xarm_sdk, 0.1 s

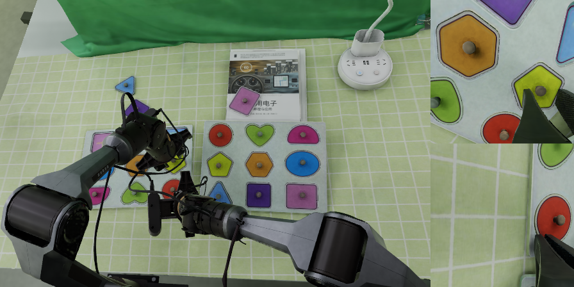R 218 186 20, 34 34 -88, 92 8 39, 4. L 320 223 35, 12 2 -99, 62 -79 6, 31. Camera 1 -5 837, 41 13 -90, 6 -99 -12
right.set_servo_cartesian([218.5, 185.7, 20.4, 156.2, -16.7, 102.3])
right.set_gripper_position(34)
left.set_servo_cartesian([319.8, 222.8, 35.4, 176.6, -6.1, 38.5])
left.set_gripper_position(264)

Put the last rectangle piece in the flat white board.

right.set_servo_cartesian([216.4, 179.3, 10.6, 157.4, -15.0, 101.6])
right.set_gripper_position(37)
left.set_servo_cartesian([338.7, 195.7, 73.3, 176.3, -8.0, 18.9])
left.set_gripper_position(272)
